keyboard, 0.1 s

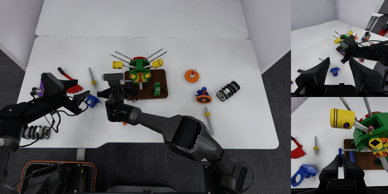R -106 758 368, -6 69 72, 100 0 8, 9. L -220 613 289, 58 48 65, 75 0 -67, 57. Camera 849, 1 92 39, 100 -2 0

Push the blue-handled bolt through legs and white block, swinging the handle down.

R> d2 x9
